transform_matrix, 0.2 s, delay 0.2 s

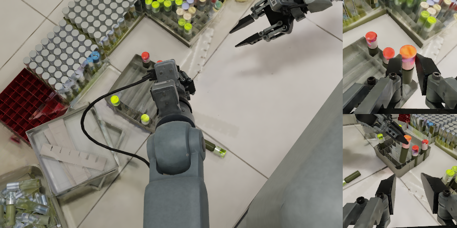R 283 -236 170, 46 72 -52, 85 -53 0, 34. L 366 -108 121, 50 -58 -64, -64 -74 18, 16. Camera 131 192 1108, 16 -21 -96, -79 -62 0
right matrix: 0.276 0.845 0.457 0.283 0.439 -0.534 0.723 -0.236 0.855 0.001 -0.519 0.170; gripper: 0.034
left matrix: 0.581 -0.643 0.498 0.366 -0.325 -0.745 -0.583 -0.108 0.746 0.178 -0.642 0.121; gripper: 0.016

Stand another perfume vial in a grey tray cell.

left matrix: 0.591 -0.634 0.498 0.367 -0.314 -0.750 -0.582 -0.107 0.743 0.187 -0.643 0.116; gripper: 0.000
